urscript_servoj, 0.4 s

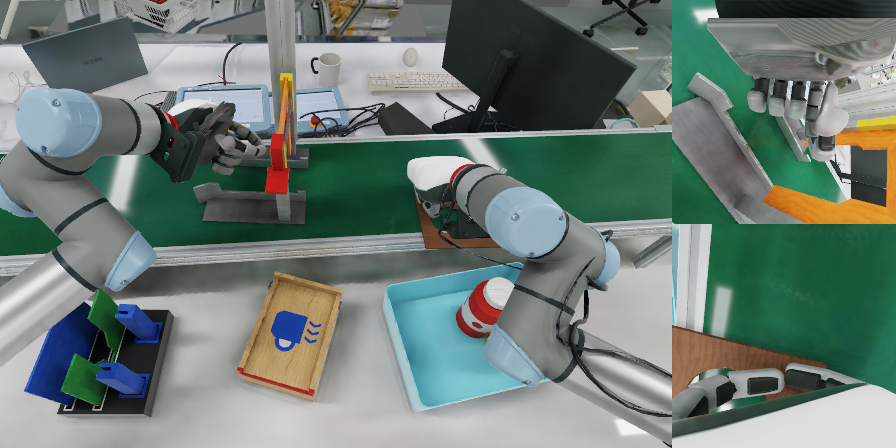R joints 46 -66 104 -62 -289 83, 661 -225 185, 2 1 -100, 96 29 2, 0, tips -24 112 197, -22 128 202, -33 93 138, -54 91 136, -77 93 132. L joints -52 -127 -92 -129 257 -160, 720 100 277, -6 -92 -38, 86 15 -49, 0, tips 4 121 187, 7 137 191, 21 107 130, 41 110 127, 63 116 119. Camera 182 11 825, 56 -6 -83, -4 -100 5
servoj([0.8028, -1.1478, 1.8100, -1.0737, -5.0410, 1.4434]) # right
rq_move(255) # right
set_thumb([-0.024, 0.112, 0.197]) # right
set_index([-0.022, 0.128, 0.202]) # right
set_middle([-0.033, 0.093, 0.138]) # right
set_ring([-0.054, 0.091, 0.136]) # right
set_little([-0.077, 0.093, 0.132]) # right
servoj([-0.9048, -2.2226, -1.6097, -2.2494, 4.4847, -2.7941]) # left
rq_move(255) # left
set_thumb([0.004, 0.121, 0.187]) # left
set_index([0.007, 0.137, 0.191]) # left
set_middle([0.021, 0.107, 0.130]) # left
set_ring([0.041, 0.110, 0.127]) # left
set_little([0.063, 0.116, 0.119]) # left

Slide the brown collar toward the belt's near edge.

servoj([0.7775, -1.1792, 1.8597, -1.1025, -5.0553, 1.4533]) # right
set_thumb([-0.024, 0.112, 0.198]) # right
set_index([-0.022, 0.127, 0.202]) # right
set_index([0.007, 0.136, 0.191]) # left
